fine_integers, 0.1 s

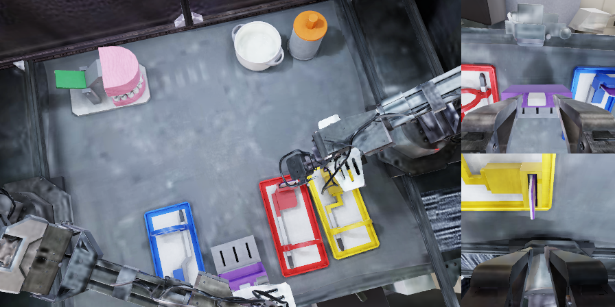R -32 -284 97, 1 -50 -87, 100 4 -1, 11. L -248 16 111, 7 0 -100, -5 100 0, 37. Camera -159 20 887, 24 -5 -97, -23 -97 -1
-3234,-28380,9705,18899,19712,-5140,1099,-24843,1582,11139,-787,30732,47,3689

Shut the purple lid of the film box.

-3236,-28374,9694,18899,19709,-5141,1093,-24748,1510,10716,-874,30715,75,3832
